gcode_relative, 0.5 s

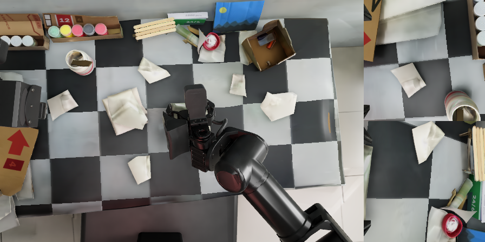R 359 -109 33, 56 2 -83, 5 -100 0, 96. L 375 301 135, 0 0 -100, -18 -98 0, 105. Camera 301 -29 872, 1 -7 -100, -10 -99 7

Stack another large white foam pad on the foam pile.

T1 G91 G1 X1.2 Y5.3 Z1.2 A0.0 B0.1 C0.5 S84.7
